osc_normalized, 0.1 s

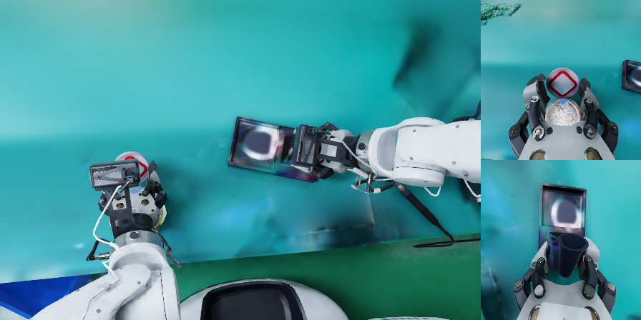R 420 -64 36, 29 61 -73, 95 -25 17, 55. L 390 252 91, 89 6 -45, 7 -100 -1, 59. Camera 181 174 867, 26 -14 -95, -11 -99 11

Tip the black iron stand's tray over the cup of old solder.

[0.000, 0.000, 0.000, 0.000, 0.000, 0.000, 0.74, 0.019, 0.001, -0.001, 0.000, 0.000, 0.000, 0.20]
